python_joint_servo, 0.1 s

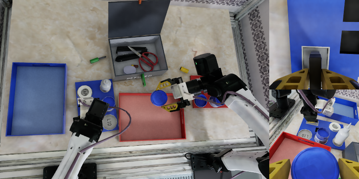R joints 24 96 73 -46 -62 -73, 263 -26 202, -19 87 -45, 95 27 12, 59. L joints -23 73 35 -43 -9 -31, 202 240 34, 21 9 -97, 12 -99 -6, 13. Camera 153 202 860, 20 -19 -96, -5 -98 19
right.servo_j([0.413, 1.667, 1.281, -0.797, -1.083, -1.277])
right.gripper.move(0.059)
left.servo_j([-0.401, 1.272, 0.618, -0.758, -0.161, -0.537])
left.gripper.move(0.013)

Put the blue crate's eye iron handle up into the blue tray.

right.gripper.move(0.019)
left.servo_j([-0.362, 1.219, 0.559, -0.692, -0.114, -0.505])
left.gripper.move(0.000)
